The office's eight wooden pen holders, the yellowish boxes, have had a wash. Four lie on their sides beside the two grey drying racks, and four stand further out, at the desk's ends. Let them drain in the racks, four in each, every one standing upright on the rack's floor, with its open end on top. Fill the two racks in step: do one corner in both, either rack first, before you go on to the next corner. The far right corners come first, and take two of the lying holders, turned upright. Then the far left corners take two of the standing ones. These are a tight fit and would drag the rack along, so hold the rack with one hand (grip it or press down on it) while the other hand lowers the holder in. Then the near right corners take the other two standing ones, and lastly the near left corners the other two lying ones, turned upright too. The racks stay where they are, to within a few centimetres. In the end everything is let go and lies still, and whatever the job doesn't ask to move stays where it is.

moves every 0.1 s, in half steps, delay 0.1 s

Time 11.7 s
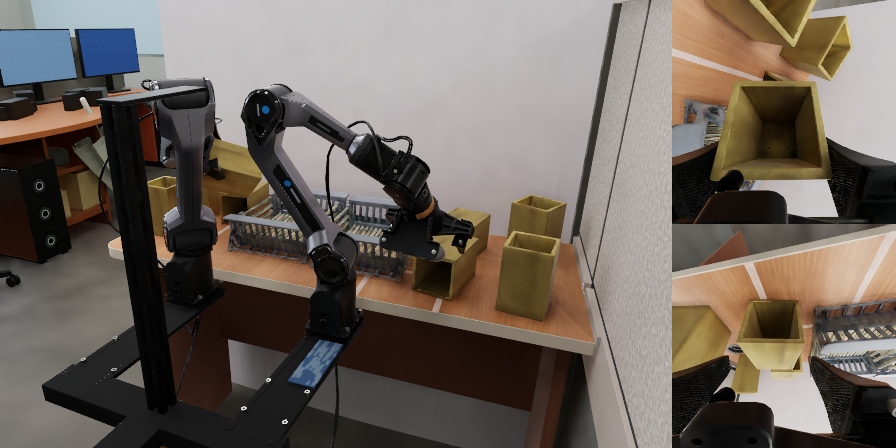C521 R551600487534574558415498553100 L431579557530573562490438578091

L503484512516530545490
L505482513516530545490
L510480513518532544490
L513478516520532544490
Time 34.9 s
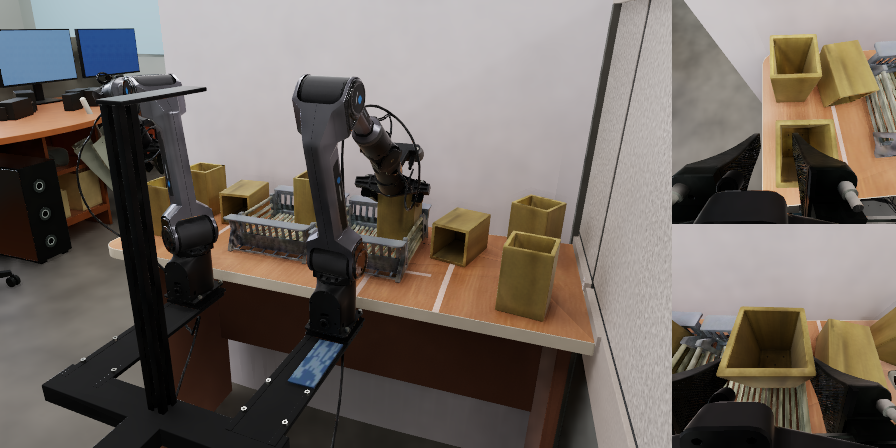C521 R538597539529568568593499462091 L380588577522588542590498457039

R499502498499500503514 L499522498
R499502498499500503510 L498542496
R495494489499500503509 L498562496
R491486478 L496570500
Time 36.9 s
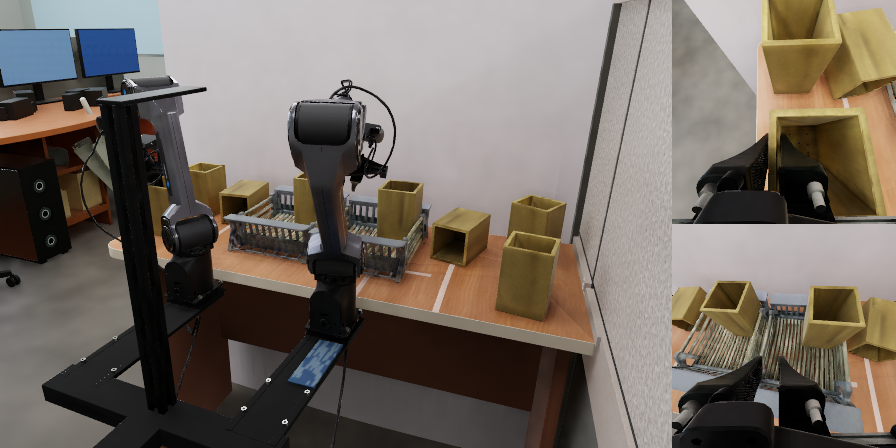C521 R504585525503580560597513479002 L379603576522588542590498457007

R435518494484490513500 L502500499500502500494
R437520494485490511500 L500500500500502500494
R426522494483490511500 L500500500500500500494
R413524493482488514500
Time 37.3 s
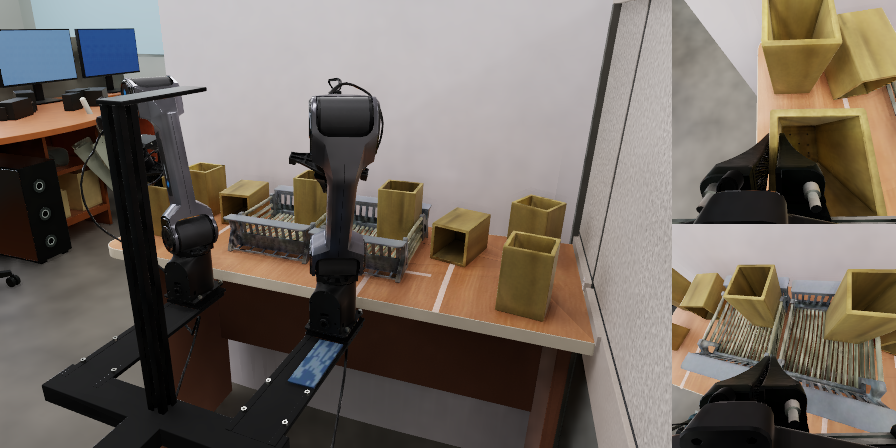C521 R494587525495583555597517483000 L379603576522588542590498457007

R439520493484492509500
R442530491486494508500
R438540491486494508500
R445538492487494505500
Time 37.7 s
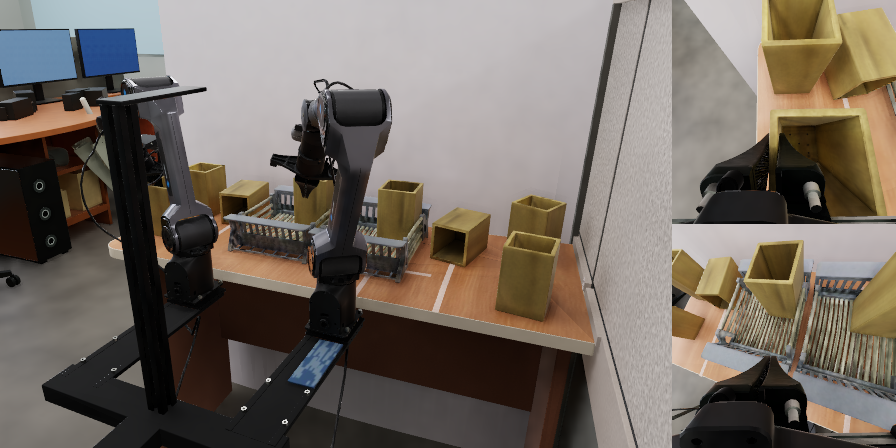C521 R482590525487586549597522487000 L379603576522588542590498457007

R463548494491496504500 L502474499
R479558491492496501500 L502448499
R490560491494498500500 L511422500
R494554490 L519406499
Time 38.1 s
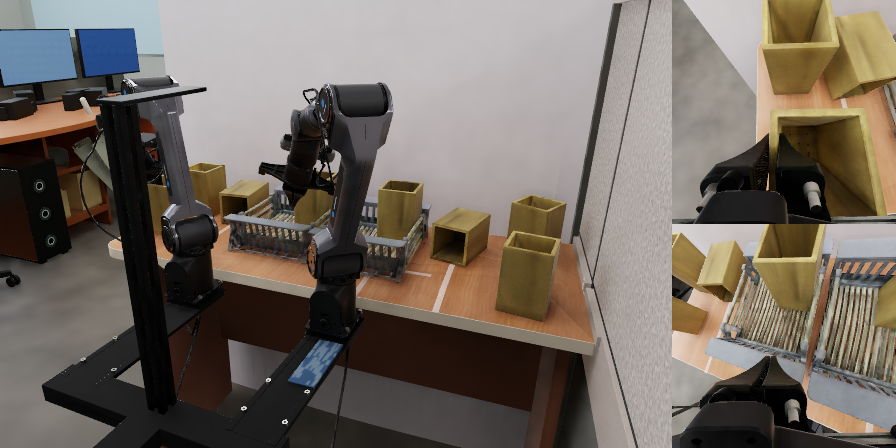C521 R476596525484587546596524488000 L379600576522588542590497457007

R496542491 L521414498
R498536490 L532434500502498504494
R500534489 L539450499
R499532487 L537458500
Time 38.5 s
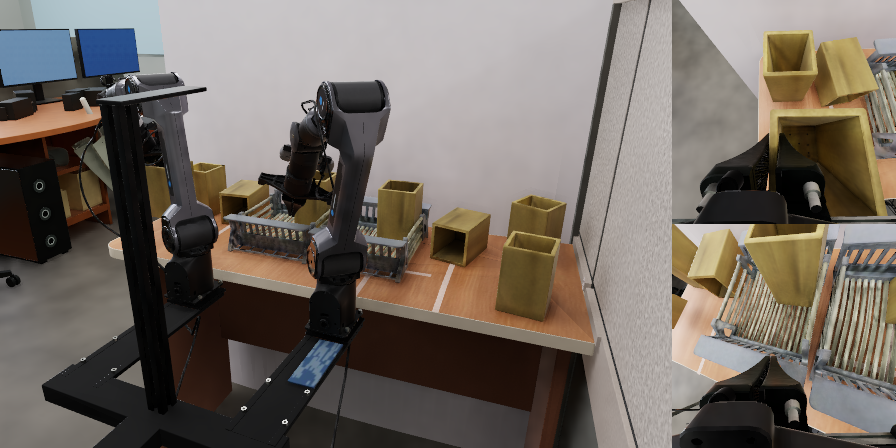C521 R476601525484587546596524488000 L383589576521588542591499458007

R499530487 L533466497
R499526487 L528472495
R499522487 L520478496
R499524487 L518480497
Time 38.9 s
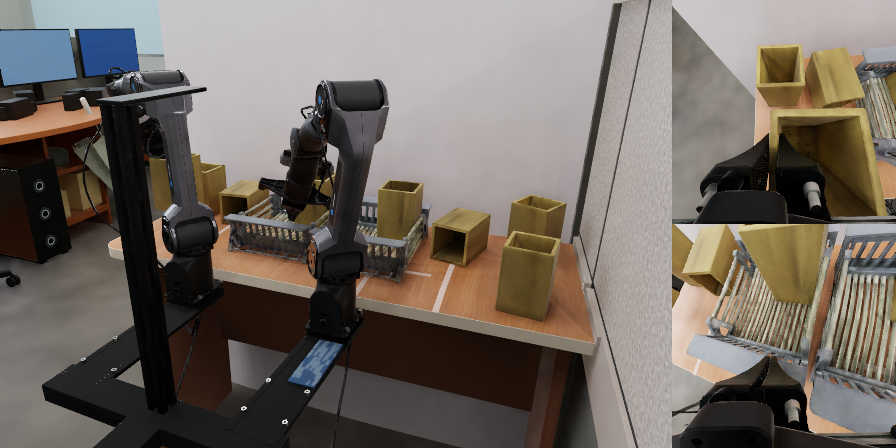C521 R476604525484587546596524488000 L388585576521588543591499458007

R499528487 L516480498501498502494
R499532487 L518480497
R499532487 L518480497
R501530487 L516480496
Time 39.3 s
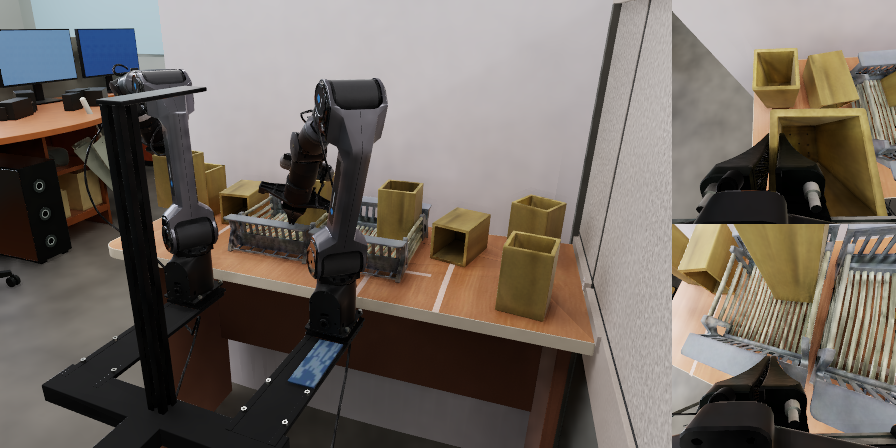C521 R476606525484587546596524488000 L390584576520588543591499458007

R501524487 L512484497
R501520487495500498500 L507486497
R499520483492498497500 L506488498
R501520482493500499500 L506490498
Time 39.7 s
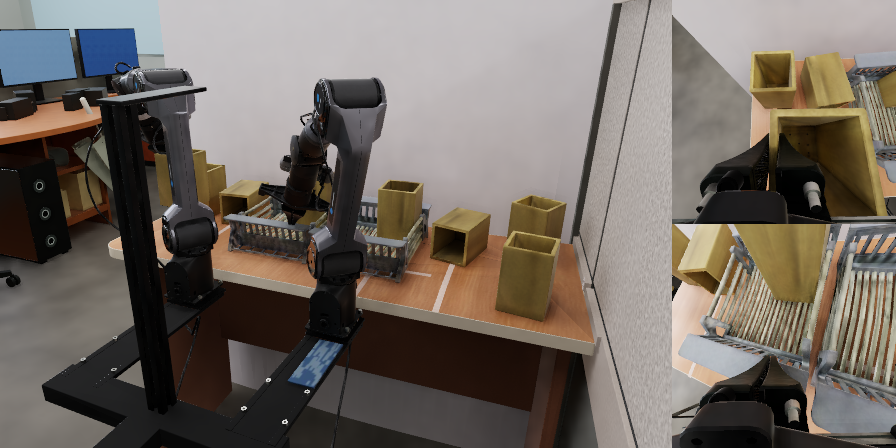C521 R476607526483586548596525489000 L391583575520588543591499458007

R501520482492498497500 L506490498
R503520481492498497500 L506488498
R504520483492500497500 L504490498
R504518483492500497500 L502494499
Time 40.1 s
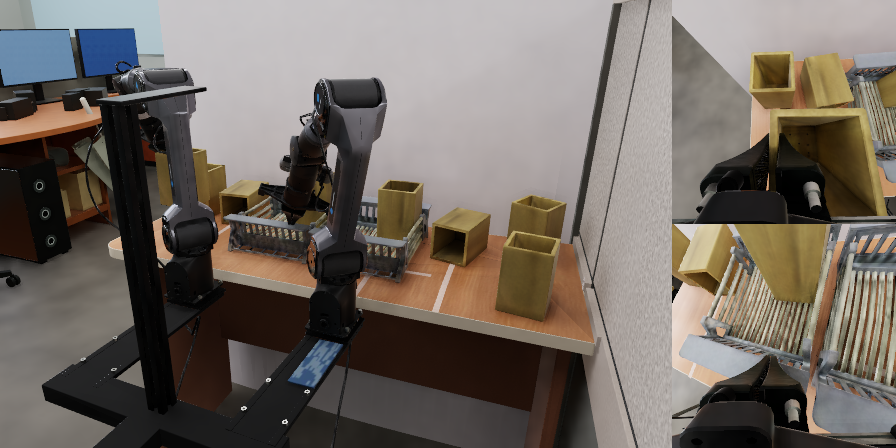C521 R475607526483586548596525489000 L391582575520588543591500458007

R502518484492500497500 L500496500
R504518483492500497500
R504518483491500499500
R504516483491500499500
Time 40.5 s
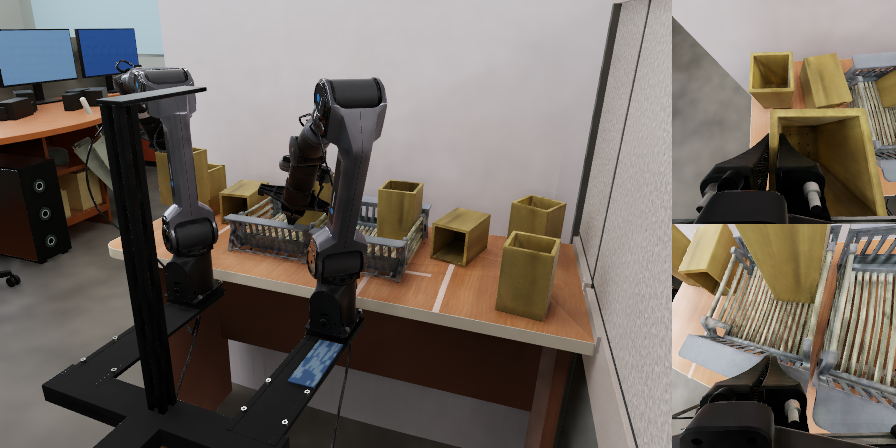C521 R475607526483586548596525489000 L392582575520588543591500458007

R505516485493498499500
R505518485491500499500
R505516485491500499500
R505516485493502499500
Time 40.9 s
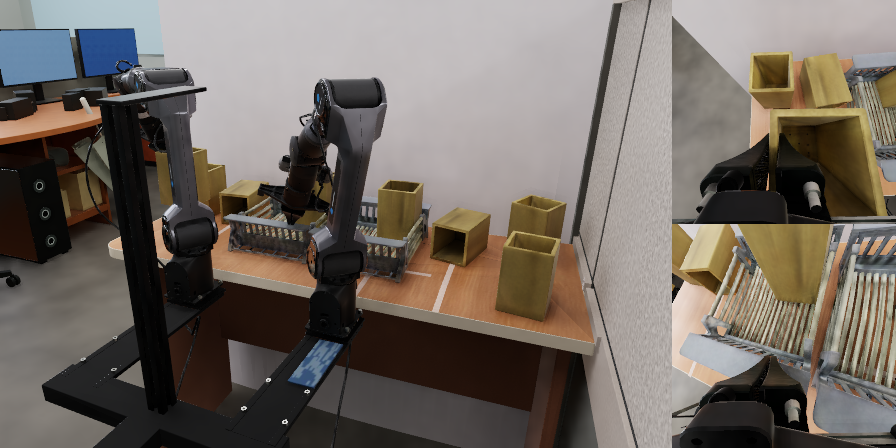C521 R475607526483586548596525490000 L392582575520588543591500458007

R505516485492502497500
R505516485492502497500
R505516485492500497500
R505516485492500497500
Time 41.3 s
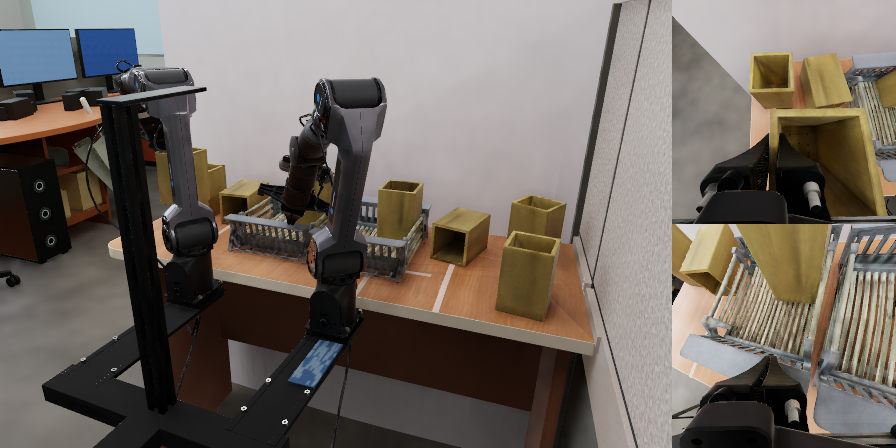C521 R475607526483586548596525489000 L392582575520588543591500458007

R505516485492500497500
R505516485492500497500 L527488497500498500494
R505516485492500497500 L554476495
R505516485492500497500 L562476494500496500494
